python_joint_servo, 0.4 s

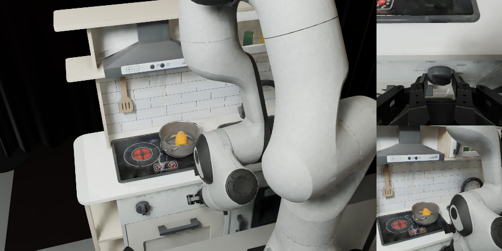R joints 24 28 4 -163 -157 129 140, 299 107 -60, 64 2 -76, 1 -100 -1, 37. Camera -401 340 738, 78 -20 -60, -26 -97 -1
arm.servo_j([0.426, 0.494, 0.063, -2.839, -2.736, 2.255, 2.447])
arm.gripper.move(0.037)

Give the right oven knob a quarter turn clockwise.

arm.servo_j([0.426, 0.494, 0.063, -2.839, -2.736, 2.255, 2.442])
arm.gripper.move(0.007)
